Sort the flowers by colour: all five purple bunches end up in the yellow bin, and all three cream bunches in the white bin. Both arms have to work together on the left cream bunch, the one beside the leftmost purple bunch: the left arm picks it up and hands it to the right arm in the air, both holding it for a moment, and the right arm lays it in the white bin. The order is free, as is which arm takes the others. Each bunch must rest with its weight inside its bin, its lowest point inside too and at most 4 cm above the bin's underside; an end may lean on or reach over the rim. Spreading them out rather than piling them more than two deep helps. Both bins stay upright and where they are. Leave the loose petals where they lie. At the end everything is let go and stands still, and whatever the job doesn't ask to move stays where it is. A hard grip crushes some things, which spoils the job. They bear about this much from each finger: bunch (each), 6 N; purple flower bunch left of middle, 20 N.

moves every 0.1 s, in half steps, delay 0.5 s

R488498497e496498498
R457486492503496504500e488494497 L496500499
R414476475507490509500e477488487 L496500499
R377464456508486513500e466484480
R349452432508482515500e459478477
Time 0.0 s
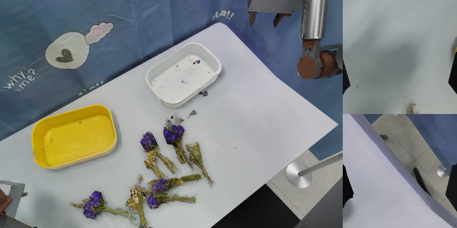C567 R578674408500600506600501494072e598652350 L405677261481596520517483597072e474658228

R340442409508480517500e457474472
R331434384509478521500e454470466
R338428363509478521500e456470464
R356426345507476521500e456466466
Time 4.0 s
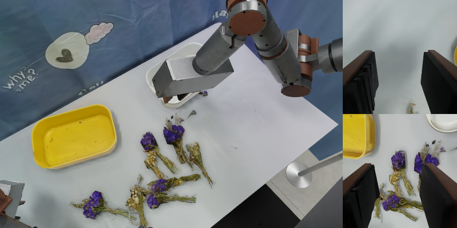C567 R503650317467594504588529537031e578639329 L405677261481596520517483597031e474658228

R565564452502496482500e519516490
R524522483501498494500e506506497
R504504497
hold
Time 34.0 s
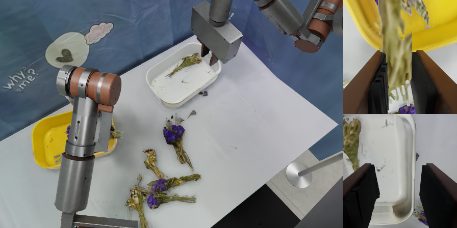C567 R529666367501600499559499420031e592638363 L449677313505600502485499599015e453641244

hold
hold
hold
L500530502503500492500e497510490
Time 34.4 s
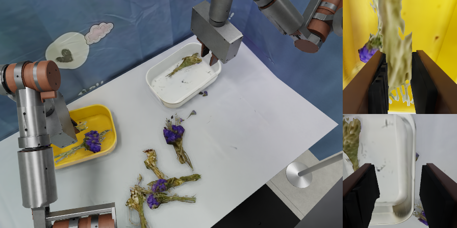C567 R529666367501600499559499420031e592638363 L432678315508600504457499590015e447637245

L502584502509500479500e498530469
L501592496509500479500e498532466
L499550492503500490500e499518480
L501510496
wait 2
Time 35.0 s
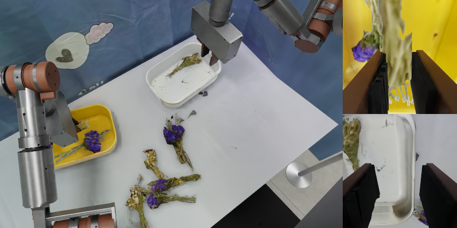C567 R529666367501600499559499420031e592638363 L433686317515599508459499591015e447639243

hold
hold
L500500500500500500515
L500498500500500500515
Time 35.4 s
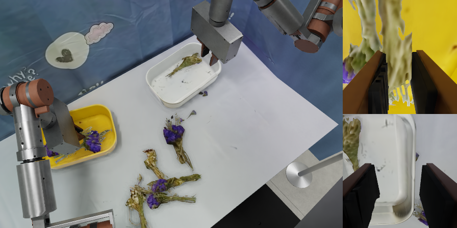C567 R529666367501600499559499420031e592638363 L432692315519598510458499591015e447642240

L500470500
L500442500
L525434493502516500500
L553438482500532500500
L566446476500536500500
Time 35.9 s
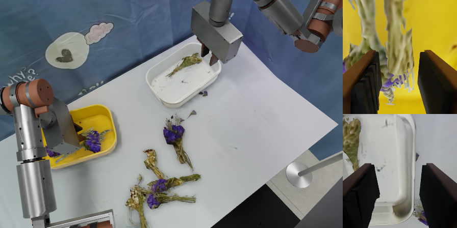C567 R529666367501600499559499420031e592638363 L432692315519598510458499591030e447641240

L572450475502536500500e504504501
L542474485500520500500e494502497
L508494497
hold
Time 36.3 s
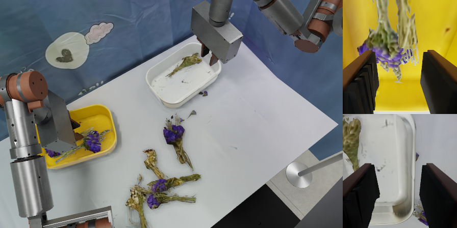C567 R529666367501600499559499420031e592638363 L439678312520598506472500596030e447640242

hold
hold
L508504497e504504499
L534514490495500505500e515514496
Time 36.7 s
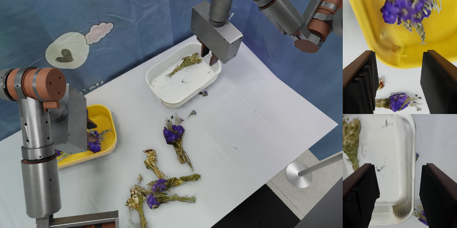C567 R529666367501600499559499420031e592638363 L448673310521598504485499599030e448640242

L567528480490500513500e529524494
L599536470490502517500e542534489
L620538461492504517500e552538484
L641536451494504517500e563542482
L650530442498504514500e567542478
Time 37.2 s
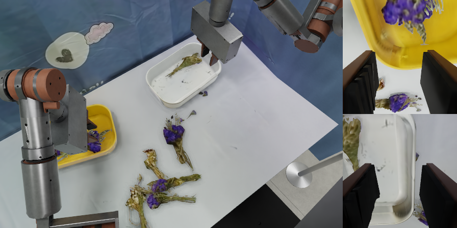C567 R529666367501600499559499420031e592638363 L449674309519598502483501599030e450642242

L651520439503506510500e568538476
L639512439505506507500e563532478
L620504443506504503500e555526479
L591498453504502499500e542518483
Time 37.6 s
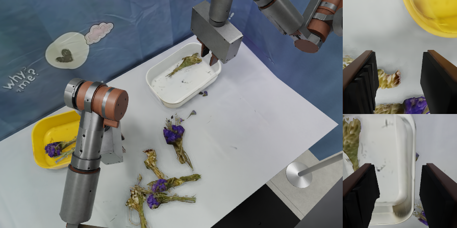C567 R529666367501600499559499420031e592638363 L474682301506600496483505598030e459649239

L554498471e526510489
L520500488e509504495
L504500499
hold
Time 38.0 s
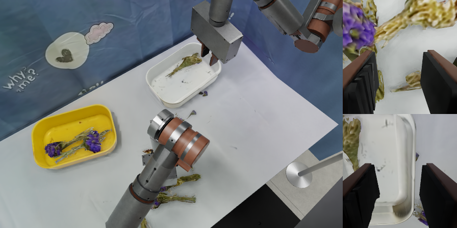C567 R529666367501600499559499420031e592638363 L503684288500600499485501599030e471655235

hold
hold
L500534498500492500500e497512479
L499596494500476500500e495532445
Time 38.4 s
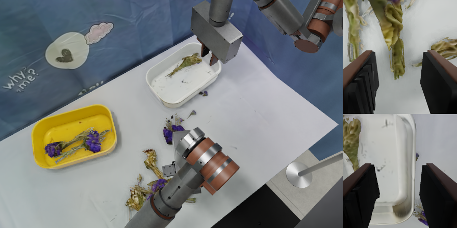C567 R529666367501600499559499420031e592638363 L510684284501600500487500599030e476658231

L498608488500476500500e494534439
L498556488498490500500e496516467
L499512494
hold
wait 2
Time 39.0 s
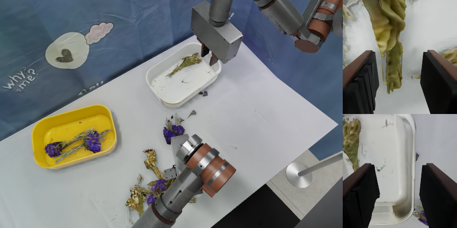C567 R529666367501600499559499420031e592638363 L510699284502600501474500597030e476661227

L500500500500500500482
L500500500500500500482
L500500500500500500493
hold
hold
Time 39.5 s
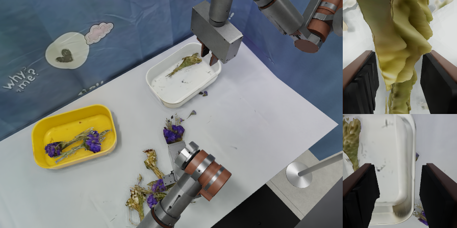C567 R529666367501600499559499420031e592638363 L510701283501600500473500596030e475662224

hold
hold
hold
hold
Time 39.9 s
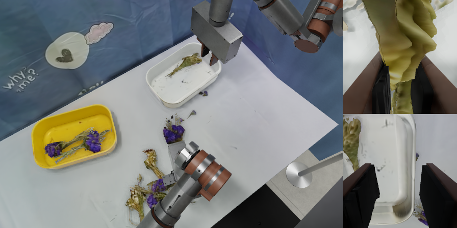C567 R529666367501600499559499420031e592638363 L510701283501600500473500596012e475662224

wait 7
L500500500500500500506
L500500500500500500506
hold
hold
hold
hold
hold
hold
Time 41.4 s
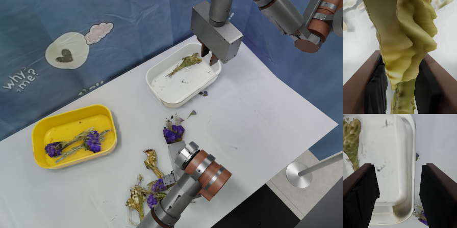C567 R529666367501600499559499420031e592638363 L510701283501600500473500596017e475662224

hold
hold
L500500500500500500493
L500500500500500500493
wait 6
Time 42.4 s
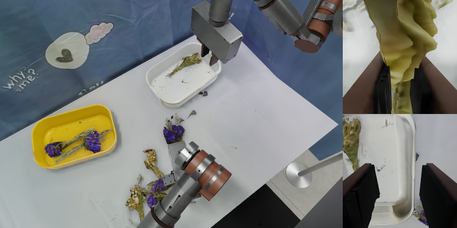C567 R529666367501600499559499420031e592638363 L510701283501600500473500596012e475662224

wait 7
L500500500500500500505
L500500500500500500505
hold
hold
hold
hold
hold
hold
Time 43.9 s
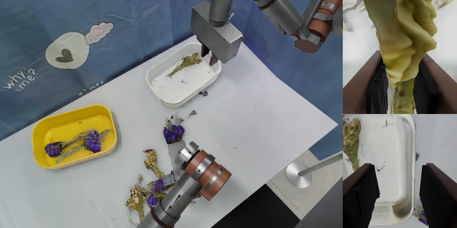C567 R529666367501600499559499420031e592638363 L510701283501600500473500596016e475662224

hold
hold
L500500500500500500494
L500500500500500500494
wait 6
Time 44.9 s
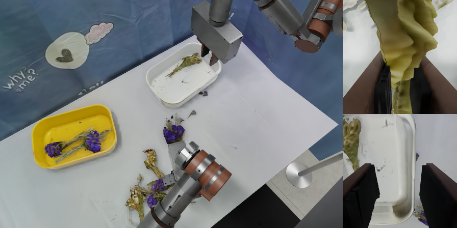C567 R529666367501600499559499420031e592638363 L510701283501600500473500596012e475662224

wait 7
L498460500
L498420502
L480424514
L459438521
L442446527502502500500
L440454531
L438456528
L436454530e429458537
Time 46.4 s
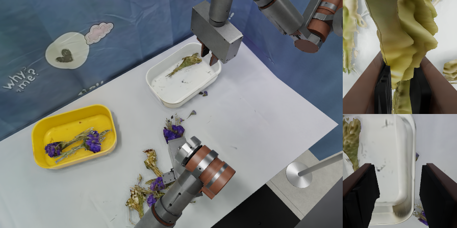C567 R529666367501600499559499420031e592638363 L507687284501600500474500596011e475659230

L462472517e442468525
L485490506
hold
hold
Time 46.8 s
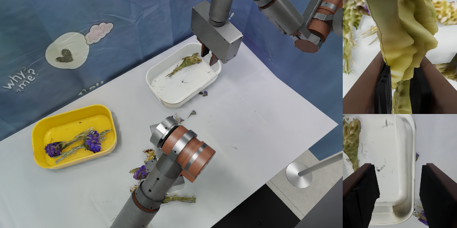C567 R529666367501600499559499420031e592638363 L496678289501600501475500597011e470654235

hold
L491502507498502502500e496496503
L464508528e485488508
L429512551498500502500e470480512
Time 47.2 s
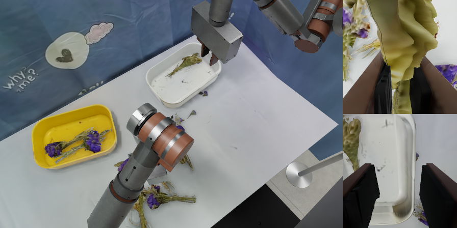C567 R529666367501600499559499420031e592638363 L490674291501600501474499597011e462650239

L399512566e460470517
L370510574498496498500e451460520
L354508570499496496500e449454522
L345506563499498494500e447450521
L350502552501498490500e451448520
L362496541505498489500e456452517
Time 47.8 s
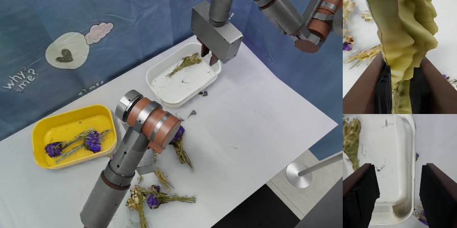C567 R529666367501600499559499420031e592638363 L478677301501600499476501597011e457646241

L388498526505498489500e462458511
L417498516505500493500e473468509
L450496510505500495500e483480504
L481498504e494492501
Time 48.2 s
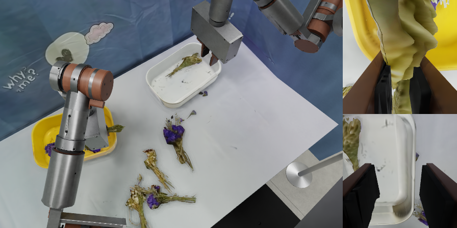C567 R529666367501600499559499420031e592638363 L446678315506600499476502597011e447637245

hold
hold
hold
hold
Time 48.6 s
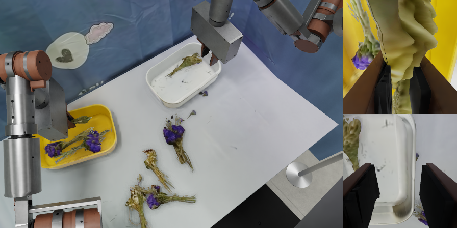C567 R529666367501600499559499420031e592638363 L427678319512599503475500597011e441630247

L500532500501500490500e499504496
L502590500506500472500e492512485
L502598498508500471500e492514483
L501550492502498486500e495508489
L500510498
hold
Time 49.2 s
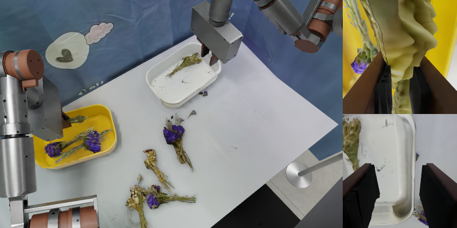C567 R529666367501600499559499420031e592638363 L427680320515599505476499597011e440630246

hold
hold
hold
L500500498500500500519
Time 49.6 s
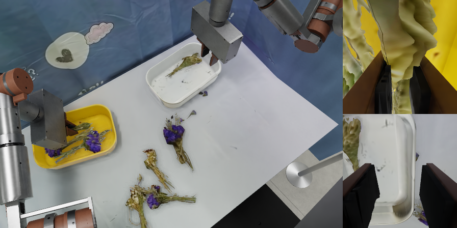C567 R529666367501600499559499420031e592638363 L427693320528596507475500597011e439631244

L500498498500500500519
L500466500500500500505
L502436500
L519430480502516500500
L536436458502532500500
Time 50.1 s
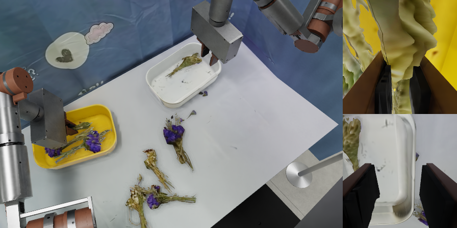C567 R529666367501600499559499420031e592638363 L427693320528596507475500597025e438631245

L545446449502536500500
L549450444500536500500
L526474469500520500500
L507494493
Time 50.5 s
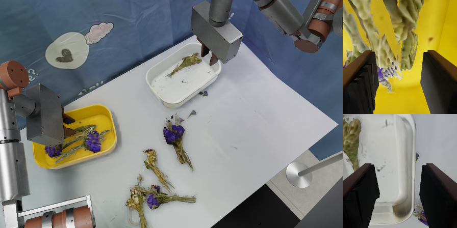C567 R529666367501600499559499420031e592638363 L429682318528596506480500598030e439631244

hold
hold
hold
L503504494500504502500e501506496
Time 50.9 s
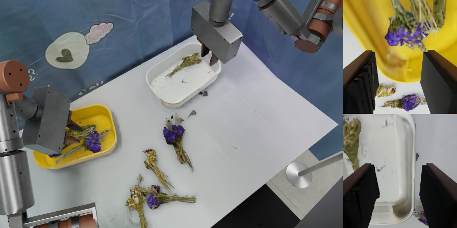C567 R529666367501600499559499420031e592638363 L437673308529596500503499600030e440635242

L513512479501516508500e504518486
L529522461500532514500e509532475
L546532443498546516500e512544465
L562536427498560516500e516552456
L578538413498568514500e519558446
L589538400498572512500e524560439
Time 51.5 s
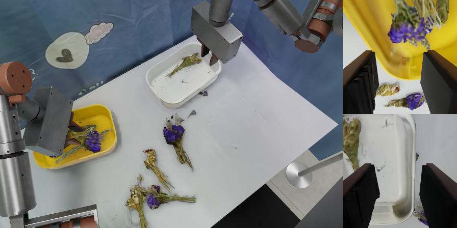C567 R529666367501600499559499420031e592638363 L440674305525597498512499599030e441638239

L596536391499574506500e528560435
L597526389500574500500e528554435
L590518393500566498500e528546441
L577510405501556496500e525536449
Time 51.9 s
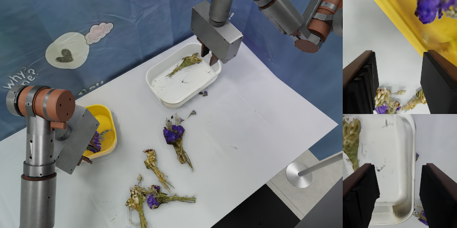C567 R529666367501600499559499420031e592638363 L451680291512599490549503587030e443647232

L555506428499540494500e519524462
L532502456499524494500e511514475
L512500483500508498500e505506491
hold
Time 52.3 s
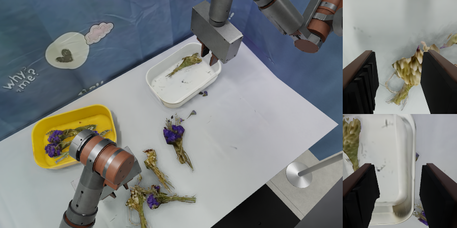C567 R529666367501600499559499420031e592638363 L471686269503599487587504549030e449657220

hold
hold
hold
L502504500e505504495
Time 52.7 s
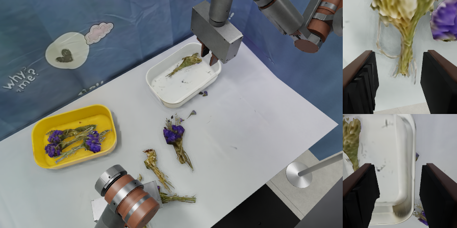C567 R529666367501600499559499420031e592638363 L479686259503599486595501531030e452662213

L507516505504502497500e520514482
L513528510511502495500e540524467
L513538508512500498500e556530455
L508542503510500499500e565530448
L502542496510500501500e569528446
L497538490507500505500e563522448
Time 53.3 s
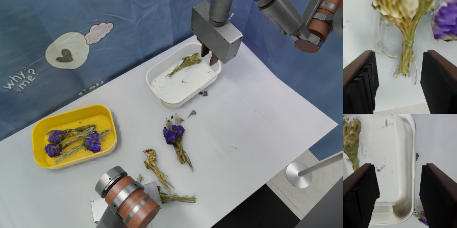C567 R529666367501600499559499420031e592638363 L479688259503599488596501529030e454663211

L496530487505500505500e552516458
L497518490e532508474
L501508494e513502490
hold
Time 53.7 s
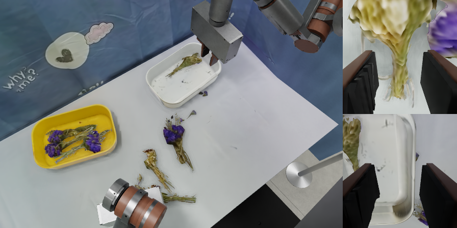C567 R529666367501600499559499420031e592638363 L480696260503600497596498529030e465669202

hold
hold
hold
hold
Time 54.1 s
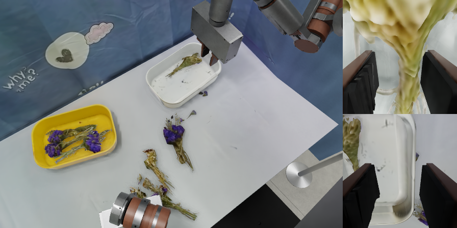C567 R529666367501600499559499420031e592638363 L479700258501600500596499529030e473671195

hold
hold
hold
L500500500500500502483
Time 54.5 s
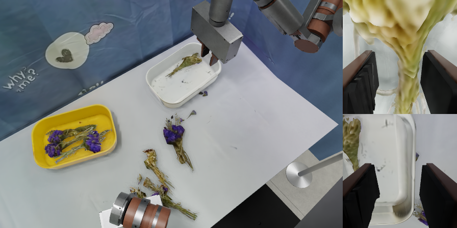C567 R529666367501600499559499420031e592638363 L479700258501600500596499529030e473671195

L500500500500500502483
L500500500500500500494
hold
hold
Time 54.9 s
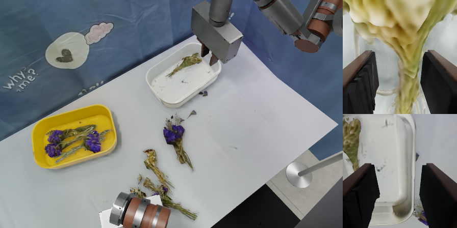C567 R529666367501600499559499420031e592638363 L479700258501600500596499529030e473671195

hold
L500460500
L500420502
L515422528508482499500
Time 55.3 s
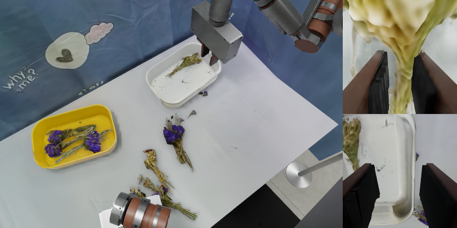C567 R529666367501600499559499420031e592638363 L479700259500600500596500529015e480670198

L523436541514466502500e555474561
L515446560519468506500
L514452566519470506500
L509472539514446500500
L501492510509422493500
L500500500505414491500e490502501
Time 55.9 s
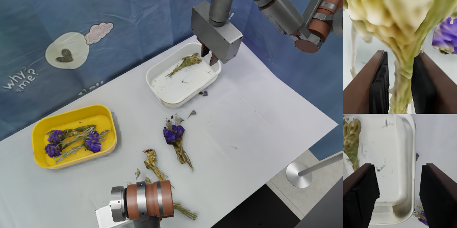C567 R529666367501600499559499420031e592638363 L481684265497600505590500543015e500667209

L500500500505414491500e490502501
L498500500507416491500
L500500500505416489500
L500500500503454494500e492502501
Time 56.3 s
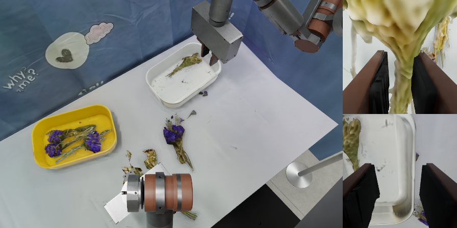C567 R529666367501600499559499420031e592638363 L483679272494599513567494574015e499665214

L500500502502492500500
hold
hold
hold
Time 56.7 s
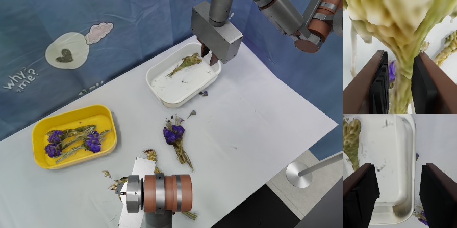C567 R529666367501600499559499420031e592638363 L482679271494599512504488599015e498665213

L501500506e495498505
L503500527502498496500e484496516
L507498553505494495500e470492530
L509498572505488491500e458486545
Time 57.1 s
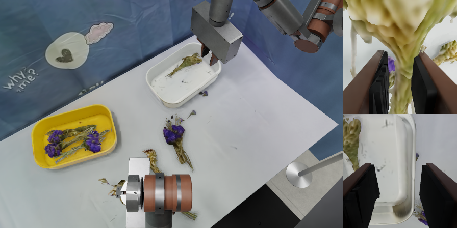C567 R529666367501600499559499420031e592638363 L482679272494599513500487599015e497665214

L512496580504486486500e449480552
L515494587502482484500e440474561
L515490585498478482500e440468563
L516486579495476479500e438462563
L515482570495474477500e440460557
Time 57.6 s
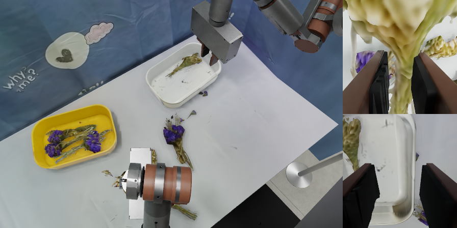C567 R529666367501600499559499420031e592638363 L485679282499599515495485599015e492663220

L513478560493476477500e447460550
L510476546492478481500e458462541
L508478535494482485500e468470532
L503486521495490491500e480482518
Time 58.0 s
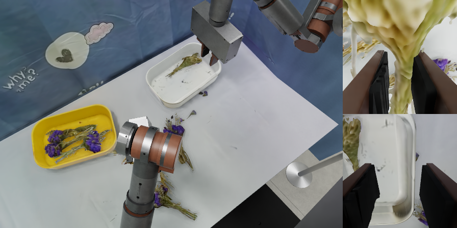C567 R529666367501600499559499420031e592638363 L490678300511598515477488597015e480658231

L499494508e491492507
hold
hold
hold
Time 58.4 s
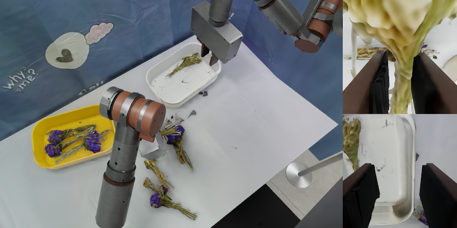C567 R529666367501600499559499420031e592638363 L493673310524596512460498592015e471651240

hold
R483506472499502504500e493508479
R439516395494510517500e477530427
R401516314486516530500e464544368
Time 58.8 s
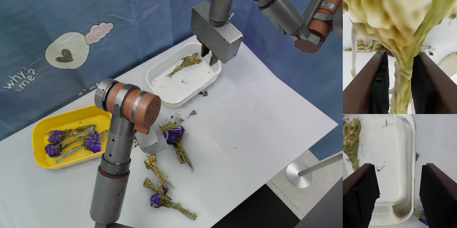C567 R529666367501600499559499420031e591639360 L493673311525596511459500591015e469649242

R394496275479520536500e464540336
R406472284473522535500e472526343
R444468354479516524500e485512393
R482484439491504509500e496502455
R498498488
hold
